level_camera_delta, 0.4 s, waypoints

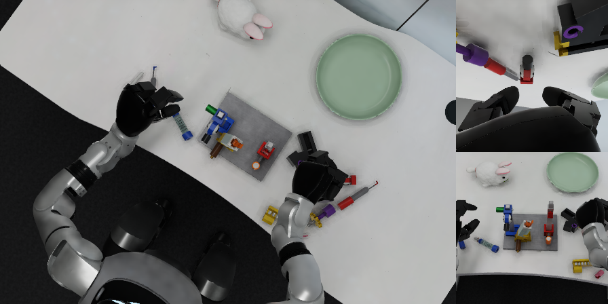R 235 1325 42, 74 67 5, -7 1 100, 29, tips -10 55 135, -11 93 132, -47 33 64. L -108 1242 196, 84 41 35, 26 -88 40, 29, tips 6 62 125, 8 99 131, 44 39 55. Camera 1392, 0 100 7, 100 0 0

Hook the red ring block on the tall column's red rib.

R504523506501507496507t500500500i500499500m500500500 L500500499500499500504t500500500i500499500
